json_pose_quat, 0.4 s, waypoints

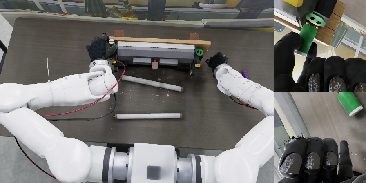R 565 -347 52, 8 -25 -97, -96 -28 0, 61, tips -23 -116 208, -14 -192 202, 2 -128 109, 15 -127 98, 24 -125 89. L 514 189 307, 64 -61 -46, 68 73 -3, 18, tips -9 144 189, -4 166 183, -18 123 105, -6 123 92, 0 126 80. Camera -41 48 1253, 34 1 -94, 7 -100 1
{"right": {"position": [0.565, -0.347, 0.052], "rotation": [0.077, 0.794, -0.593, 0.106], "gripper": 0.061, "thumb": [-0.023, -0.116, 0.208], "index": [-0.014, -0.192, 0.202], "middle": [0.002, -0.128, 0.109], "ring": [0.015, -0.127, 0.098], "little": [0.024, -0.125, 0.089]}, "left": {"position": [0.514, 0.189, 0.307], "rotation": [0.481, 0.305, 0.797, -0.201], "gripper": 0.018, "thumb": [-0.009, 0.144, 0.189], "index": [-0.004, 0.166, 0.183], "middle": [-0.018, 0.123, 0.105], "ring": [-0.006, 0.123, 0.092], "little": [0.000, 0.126, 0.080]}}

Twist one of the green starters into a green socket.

{"right": {"rotation": [0.078, 0.794, -0.593, 0.106], "gripper": 0.063, "index": [-0.013, -0.192, 0.202]}, "left": {"position": [0.515, 0.189, 0.302], "rotation": [0.480, 0.305, 0.797, -0.200], "gripper": 0.000, "index": [-0.004, 0.166, 0.184], "ring": [-0.006, 0.123, 0.093]}}
